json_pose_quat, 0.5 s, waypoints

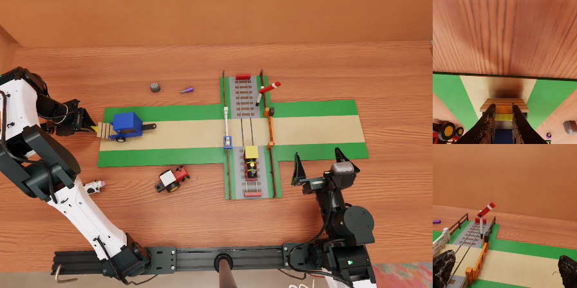R 245 -226 183, 99 9 -5, 9 -99 5, 96. L 392 423 61, 0 -38 -93, 100 5 -2, 18. Camera 61 35 795, 34 -1 -94, -3 -100 0
{"right": {"position": [0.245, -0.226, 0.183], "rotation": [0.015, -0.722, -0.049, -0.690], "gripper": 0.096}, "left": {"position": [0.392, 0.423, 0.061], "rotation": [0.134, 0.675, 0.712, -0.139], "gripper": 0.018}}

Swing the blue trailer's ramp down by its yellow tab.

{"right": {"rotation": [0.015, -0.721, -0.049, -0.691]}, "left": {"position": [0.395, 0.413, 0.062], "rotation": [0.161, 0.682, 0.697, -0.152], "gripper": 0.006}}
